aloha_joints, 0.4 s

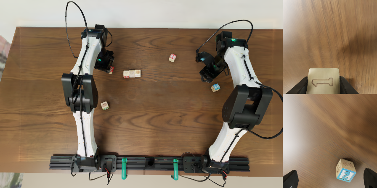R joints -5 120 103 -72 -2 -47, 405 -283 102, 0 2 -100, 67 -74 -2, 70. L joints -4 137 123 -79 6 -78, 453 209 73, -6 -9 -99, 96 -26 -3, 30. Camera 27 37 896, 33 1 -94, 1 -100 0
[-0.072, 2.389, 2.141, -1.383, 0.097, -1.357, 0.33, -0.088, 2.098, 1.790, -1.260, -0.031, -0.825, 0.76]

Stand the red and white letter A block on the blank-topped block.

[-0.206, 2.191, 1.898, -1.232, -0.136, -1.270, 0.00, -0.143, 2.206, 1.919, -1.399, 0.072, -0.684, 0.77]
